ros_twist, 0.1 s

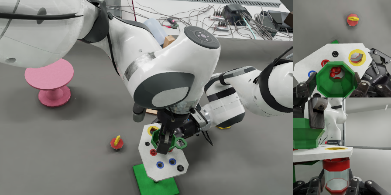R 264 40 113, -36 93 3, 93 36 0, 40. L 212 24 205, 0 1 -100, 94 -33 0, 68. Camera -116 197 787, 63 -19 -75, -13 -98 14

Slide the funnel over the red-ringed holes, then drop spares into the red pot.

right_twist: {linear: {x: 0.000, y: 0.000, z: 0.000}, angular: {x: 0.00, y: 0.00, z: 0.00}}
right_gripper: {position: 0.001}
left_twist: {linear: {x: 0.004, y: -0.006, z: -0.004}, angular: {x: 0.00, y: 0.00, z: 0.00}}
left_gripper: {position: 0.028}
